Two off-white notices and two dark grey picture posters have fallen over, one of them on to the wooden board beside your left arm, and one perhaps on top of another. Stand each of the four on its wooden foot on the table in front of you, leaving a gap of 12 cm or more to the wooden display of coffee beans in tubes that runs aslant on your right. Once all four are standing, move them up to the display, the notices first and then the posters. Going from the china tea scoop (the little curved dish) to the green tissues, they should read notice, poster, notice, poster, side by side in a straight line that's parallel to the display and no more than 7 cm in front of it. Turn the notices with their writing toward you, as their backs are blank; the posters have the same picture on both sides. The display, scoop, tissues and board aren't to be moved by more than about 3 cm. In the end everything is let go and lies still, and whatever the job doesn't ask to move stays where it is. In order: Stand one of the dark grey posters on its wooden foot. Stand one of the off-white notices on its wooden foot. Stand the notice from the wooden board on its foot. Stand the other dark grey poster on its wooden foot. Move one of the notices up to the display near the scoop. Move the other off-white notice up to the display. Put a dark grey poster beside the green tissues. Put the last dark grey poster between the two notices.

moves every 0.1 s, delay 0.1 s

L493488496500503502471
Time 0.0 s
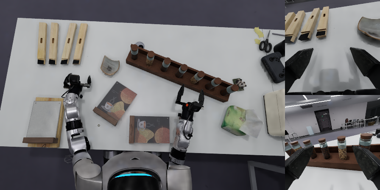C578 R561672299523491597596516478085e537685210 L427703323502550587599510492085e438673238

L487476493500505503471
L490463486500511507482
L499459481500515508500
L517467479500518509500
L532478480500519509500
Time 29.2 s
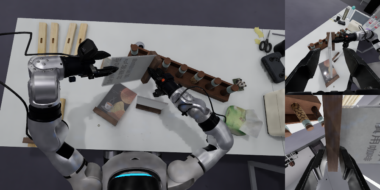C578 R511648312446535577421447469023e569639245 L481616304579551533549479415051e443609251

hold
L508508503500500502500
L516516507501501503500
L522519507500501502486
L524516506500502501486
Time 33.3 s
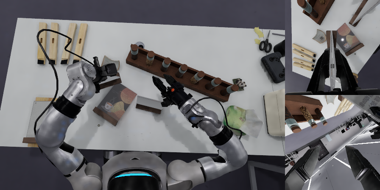C578 R518643302446535577421447469055e575633234 L467654304518596524527518405006e441613253

L477523499502503516494
L474523496499506515494
L471522495497509515494
L474518496497508512494
L479513494494509508494
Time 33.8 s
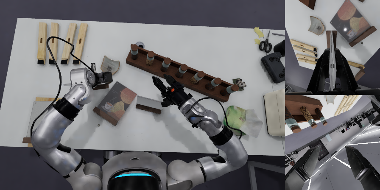C578 R518643302446535577421447469055e575633234 L456663301500598520512520403006e438615251

L480510492492511505494
L479514492490512504494
L482517494490512503494
L489519498492510503494
L492517501495507502494e504504505
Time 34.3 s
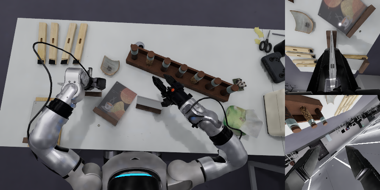C578 R518643302446535577421447469055e575633234 L450669297499600506494505400006e436617251

L496515502497504502494e506502505
L498514502497502501494
L499510501
L498509502499501500494
L498509501499501500494
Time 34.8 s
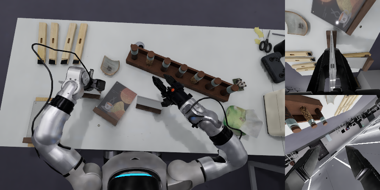C578 R518643302446535577421447469055e575633234 L449673297497600502487501401006e437619253

L498510502498501500494
L498510502498501501494
L499508502
L499505501
L499503501
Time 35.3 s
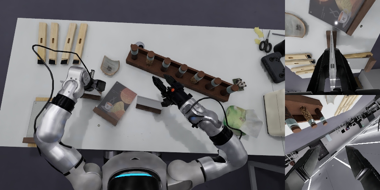C578 R518643302446535577421447469055e575633234 L449676297498600500485499401006e437620253

L499503501
L499503501
L499503501
L499502501
hold
hold
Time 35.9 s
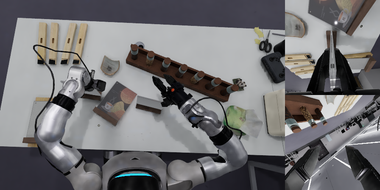C578 R518643302446535577421447469055e575633234 L449676298497600499485499401006e437621254

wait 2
L500502500
L500504500
L500504500500500500525
L500503500500500500525
L500503498499501500519
L500502498
L500502498
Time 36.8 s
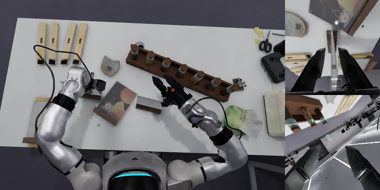C578 R518643302446535577421447469055e575633234 L449677298497600500486500401030e437621254

L500502498
L500502498
L500487499499500500521
L500473499500500500521
L498453502503499500517
L497442503506500499507
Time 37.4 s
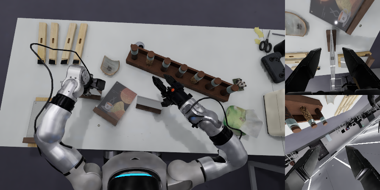C578 R518643302446535577421447469055e575633234 L449670298497600500485500401052e436619252

L482455502510499498500
L468475499513499498500
L460489496514500498500e473495470
L477494498509502500500e486495481
L477500497508502499500
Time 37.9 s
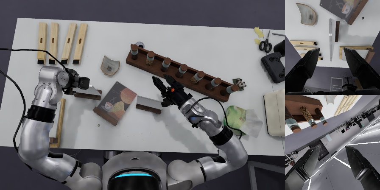C578 R518643302446535577421447469055e575633234 L436656297498598518488518402055e430614243

L472504495508501498500
L463502494512501498500
L474501497508501500500
L477504492505502500500
L475507487503501500500
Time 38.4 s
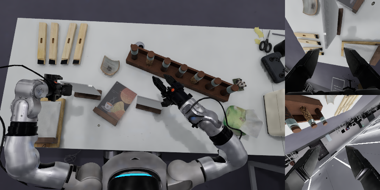C578 R518643302446535577421447469055e575633234 L425657295501596529488529405055e424616233

L466509481504499500500
L479507487
L484509483499501501500
L484512477495501500500
L479515468493499500500
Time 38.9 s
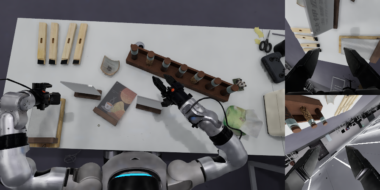C578 R518643302446535577421447469055e575633234 L413661286501595531491531405055e420620226

L487511478495500500500
L487511476494500501500
L488513473492500501500
L484516466490499501500
L490512476493500501500
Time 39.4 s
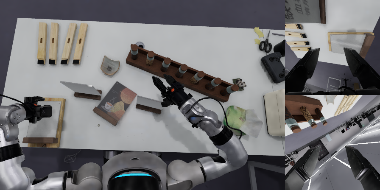C578 R518643302446535577421447469055e575633234 L406666273501597522494522403055e418623219

L490513475492500501500
L488515471491500500500
L484517465489499500500
L488512475492499500500
L488512475492499501500
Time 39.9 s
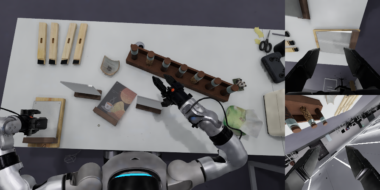C578 R518643302446535577421447469055e575633234 L401671261501599511496511401055e418626214

L487514472491499501500
L485516468490498501500
L489513474491499500500
L492513479492499500500
L494513483492499500500
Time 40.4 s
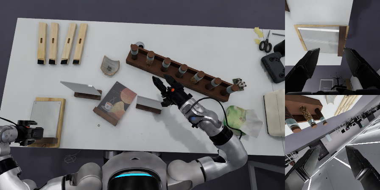C578 R518643302446535577421447469055e575633234 L396677251500600501498501400055e418627212

L495513485493499500500
L495512488494499501500
L497509491495500501500
L497508493495500500500
L498507493495500500500e500494506
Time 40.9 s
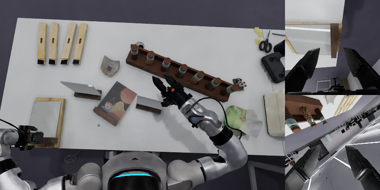C578 R518643302446535577421447469055e575633234 L394681245500600493499493400055e418627212

L498507493496500500500
L500505498499500499500
L501502504
L501502500
L501502499
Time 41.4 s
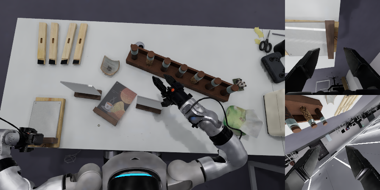C578 R518643302446535577421447469055e575633234 L393683243499599488499488401055e418626213

L501501499
hold
L501501499
hold
hold
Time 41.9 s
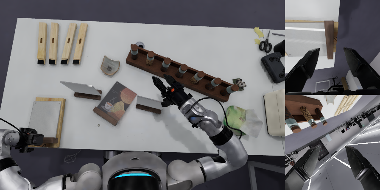C578 R518643302446535577421447469055e575633234 L393683243500599488500488401055e418626213

hold
L497512501498500504500
L493523502496500508500
L492530500495501508495
L492529497497500507495
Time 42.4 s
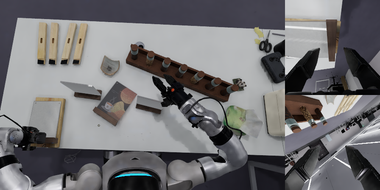C578 R518643302446535577421447469055e575633234 L393689244495599486500486401054e418626215

L494522496498500504500
L495517496
L497509497499501501460
L497504497500499501460
L498500498500499501462
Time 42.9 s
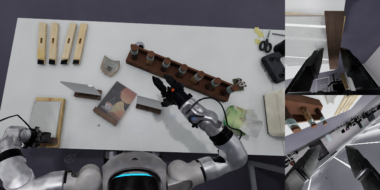C578 R518643302446535577421447469055e575633234 L391696243492598484499484401023e417626219

L498500498500500501477
L498500498500500501477
L498500498500500501477
R502497495499499500496 L500487500501502498490
R503495490497499501500 L503474502501505496490
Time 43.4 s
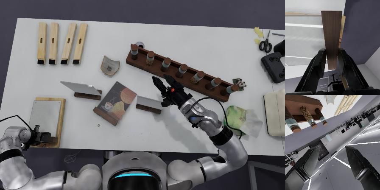C578 R518643302446535577421447469054e575632233 L391695244492599485500485401023e417626218

R500494484493498502500 L510464504503509492490
R496495482490497504500 L516462506504513490490
R496498485491497503500 L516472506504511491490
R494499487491497504500 L521481506505512490490
R493500487489498504500 L527487505506514488490
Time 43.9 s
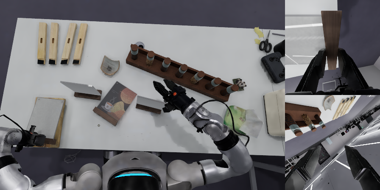C578 R517640296442541571424441471052e575629230 L396683244501599488485489402023e418626214

R491499486487498504500 L535491505507517485490
R490500486486497504500 L538494505507518485490
R489502486486497505500 L540496505507518484490
R490504485485497505500 L540497504507518484490
R491503484485498505500 L540498504507518484490
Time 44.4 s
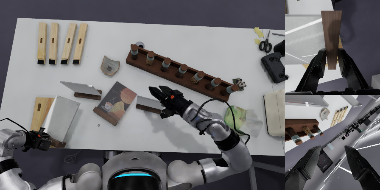C578 R512639289436549559429433480052e575628232 L412681245522597494459503409023e418626211

R491503482485497504500 L540500503507518484490e501495502
R492503480485497504500 L542499503508518484490e501495504
R492503477485497504500 L543497506509519484490
R493503475485497504500 L546491513513519484490
R493502473485497504500 L545493508510519485490
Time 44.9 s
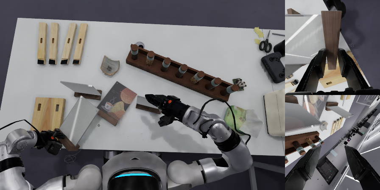C578 R509639281432556547432427489052e574627231 L427682245540592494442520421023e418626212

R494501475486497503500 L545491506509517487490
R494500477488497503500 L545490507509515489490
R495500481490498503500 L540489507508513491490
R495501484490498503500 L539487510508511493490
R495502485490498503500 L538485510508511494490
